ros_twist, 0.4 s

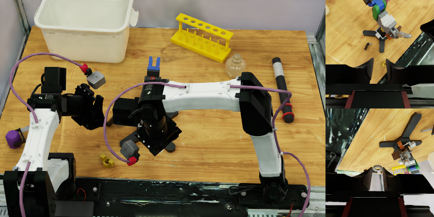R 115 2 157, 25 -9 -96, 70 70 12, 29. L 167 208 160, 49 -65 -59, -71 -68 15, 39. Camera -668 0 1199, 64 2 -77, 3 -100 0

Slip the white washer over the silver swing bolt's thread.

right_twist: {linear: {x: -0.007, y: 0.079, z: 0.048}, angular: {x: -0.21, y: -0.23, z: 0.61}}
right_gripper: {position: 0.000}
left_twist: {linear: {x: 0.003, y: 0.002, z: 0.001}, angular: {x: 0.01, y: 0.00, z: 0.01}}
left_gripper: {position: 0.040}
